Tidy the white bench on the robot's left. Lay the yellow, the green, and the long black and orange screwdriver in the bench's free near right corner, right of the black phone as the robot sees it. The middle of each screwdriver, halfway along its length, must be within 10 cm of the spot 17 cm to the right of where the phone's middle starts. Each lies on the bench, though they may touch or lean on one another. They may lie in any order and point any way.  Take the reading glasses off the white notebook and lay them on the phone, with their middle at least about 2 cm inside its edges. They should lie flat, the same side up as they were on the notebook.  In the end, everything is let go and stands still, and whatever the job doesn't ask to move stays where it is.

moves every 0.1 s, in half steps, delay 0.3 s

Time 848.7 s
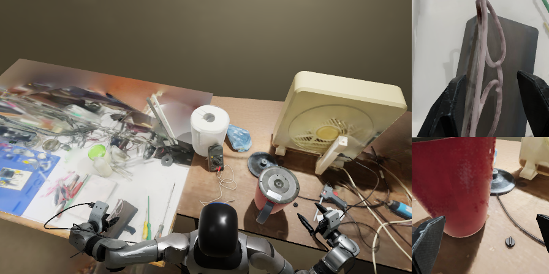C556 R600725319455527585589506545083e586730256 L408751316531578554592490462042e433696276

L493522495
L492510497
L490500497
L490494499
L490494501
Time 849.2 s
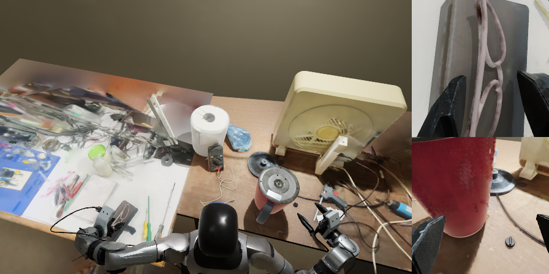C556 R600725319455527585589506545083e586730256 L411757315533578553590491458042e433698274

L490494499
L490494499
L490494501
L490494501
L490494501
L490492501
L490492501
L490492501
L490492501
L490492501
L490492501
L490492501
L490494501
L492496503
L496498500
hold
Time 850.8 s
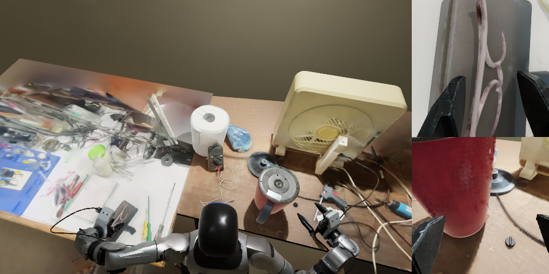C556 R600725319455527585589506545083e586730256 L410756315531578553591492458042e433698274

hold
hold
L500502500500500500516
L500504500500500500516
L500504500500500500511
hold
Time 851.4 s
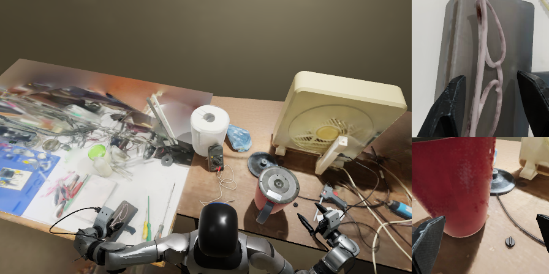C556 R600725319455527585589506545083e586730256 L409756315531578554591493459046e433698274

hold
hold
hold
hold
L500476500
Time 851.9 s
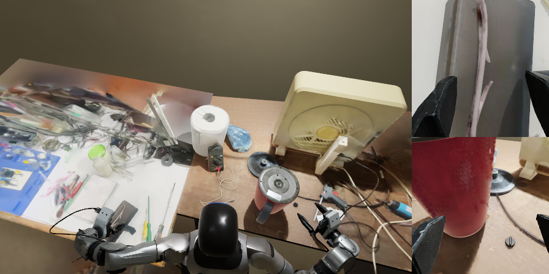C556 R600725319455527585589506545083e586730256 L409756315531578554591493459057e433698274

L500452500
L500430502
L504424504
L505428506
L502434504
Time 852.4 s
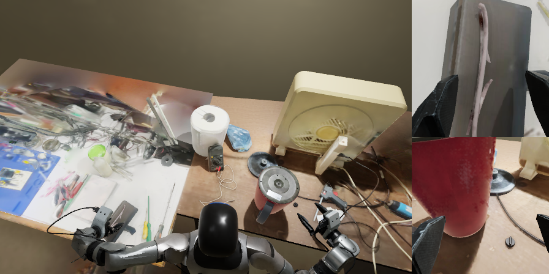C556 R600725319455527585589506545083e586730256 L409750314530579554591493460057e434695274

L502446504
L498454500
L498470500
L498482500
L498490500
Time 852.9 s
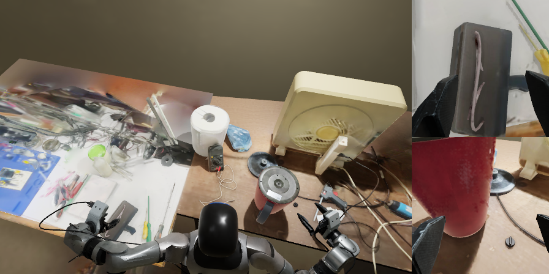C556 R600725319455527585589506545083e586730256 L409738315531578554591492458057e436691273

L498494498
L498494496
L500494496
L500494496
L500496498
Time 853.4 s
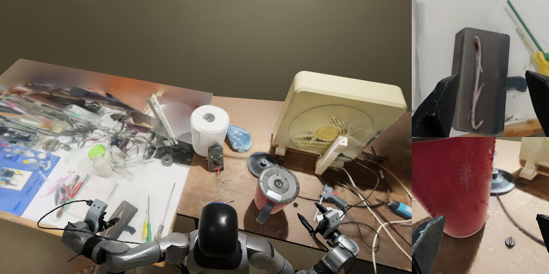C556 R600725319455527585589506545083e586730256 L409737315531578554591492458057e437690273

hold
hold
L500496498
L500496498
hold
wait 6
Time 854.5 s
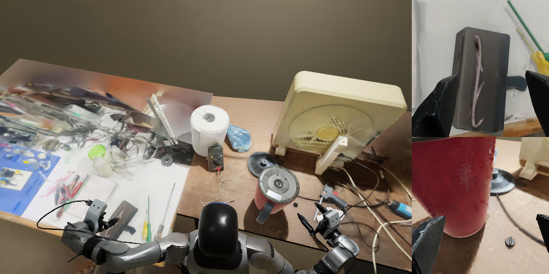C556 R600725319455527585589505545083e586730256 L409736315531578554591493459057e437690273

hold
hold
hold
hold
hold
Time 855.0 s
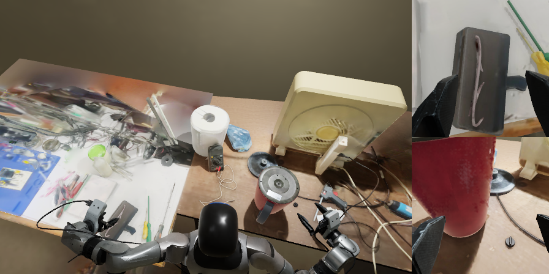C556 R600725319455527585589505545083e586730256 L409736315531578554591493459057e437690273

done
